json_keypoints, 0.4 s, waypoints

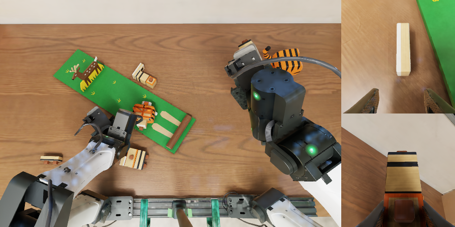R 326 -166 353, 91 -13 -39, 15 -77 62, 31. L 268 266 49, 49 50 -72, 70 -71 -1, 44. Camera 65 33 784, 33 -1 -95, -1 -100 0
{"right": {"points": [216.8, -150.1, 399.8, 322.5, -146.1, 337.7, 330.3, -185.3, 369.2]}, "left": {"points": [209.3, 206.1, 135.2, 290.6, 242.8, 48.7, 245.5, 288.4, 49.5]}}

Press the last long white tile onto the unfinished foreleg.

{"right": {"points": [216.8, -150.1, 399.7, 324.9, -157.9, 347.2, 327.9, -173.3, 359.6]}, "left": {"points": [236.7, 230.3, 102.4, 318.8, 267.4, 17.0, 273.9, 312.4, 17.1]}}
